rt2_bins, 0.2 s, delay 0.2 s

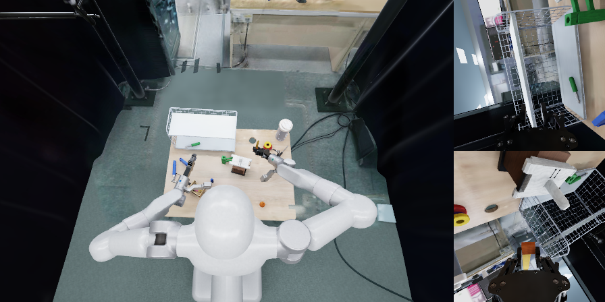R 500 -154 202, 64 49 -59, -23 86 46, 23. L 431 196 219, 94 -25 -23, -20 14 -97, 27. Camera -17 -4 1415, 38 2 -92, 3 -100 -1

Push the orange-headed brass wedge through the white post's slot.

0 127 151 137 165 141 94 255 131 117 135 161 100 107 161
